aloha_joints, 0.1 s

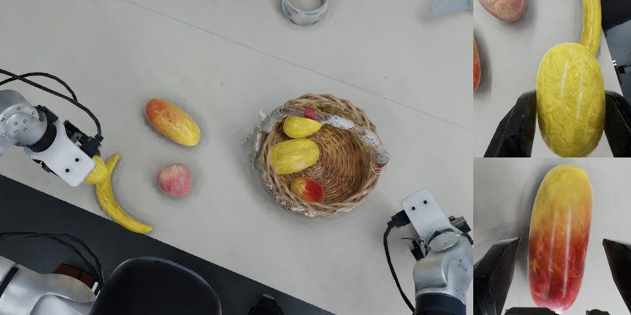R joints -65 -80 71 17 38 35 34, 319 -330 26, 36 -7 -93, 72 -61 32, 63. L joints -25 105 -29 2 -31 -27 -74, 199 244 99, -3 -39 -92, -94 33 -11, 43. Camera 113 -51 921, 22 9 -97, 37 -93 0
[-0.442, 1.838, -0.504, 0.032, -0.535, -0.480, -1.298, 0.52, -1.134, -1.391, 1.234, 0.288, 0.658, 0.602, 0.602, 0.77]

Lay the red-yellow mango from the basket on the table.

[-0.442, 1.838, -0.504, 0.032, -0.535, -0.480, -1.298, 0.00, -1.135, -1.399, 1.229, 0.277, 0.662, 0.609, 0.602, 0.80]
